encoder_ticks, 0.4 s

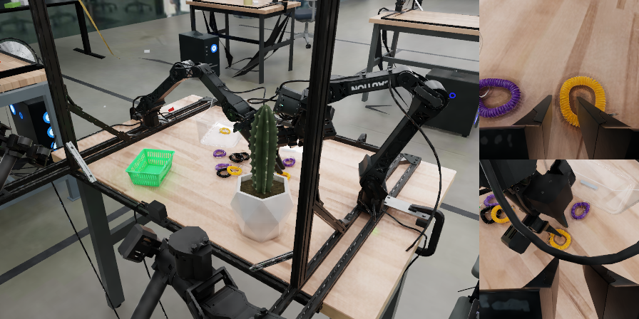R joints 26 67 52 -58 30 57, -22 -220 155, 35 45 -82, 80 -60 1, 23. L joints 0 141 106 -16 -14 -17, 28 -143 20, 24 -61 -75, -93 -35 -1, 23. Camera -941 -711 695, 69 53 -50, 61 -80 0
2342,2813,2636,1388,2389,2695,23,2044,3657,3254,1864,1883,1855,23

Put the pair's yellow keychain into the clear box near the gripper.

2342,2813,2636,1388,2389,2695,24,2049,3685,3275,1874,1888,1861,24
